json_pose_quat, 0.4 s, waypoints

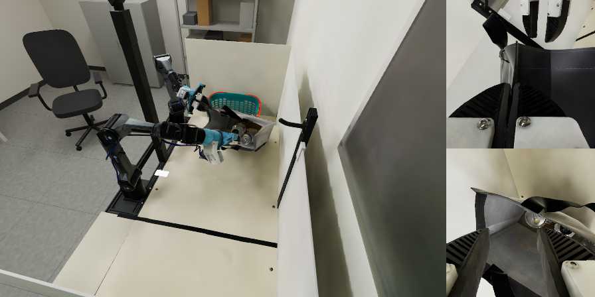R 414 -111 254, 53 60 -60, -83 22 -51, 47. L 261 73 291, 81 -59 -5, -37 -44 -81, 1. Camera 500 -743 839, -14 70 -70, 98 20 0
{"right": {"position": [0.414, -0.111, 0.254], "rotation": [0.448, -0.623, 0.640, 0.035], "gripper": 0.047}, "left": {"position": [0.261, 0.073, 0.291], "rotation": [0.112, -0.508, 0.515, -0.681], "gripper": 0.001}}

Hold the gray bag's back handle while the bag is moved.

{"right": {"position": [0.428, -0.108, 0.340], "rotation": [0.526, -0.704, 0.463, -0.117], "gripper": 0.046}, "left": {"position": [0.295, 0.103, 0.339], "rotation": [0.081, -0.569, 0.404, -0.711], "gripper": 0.000}}
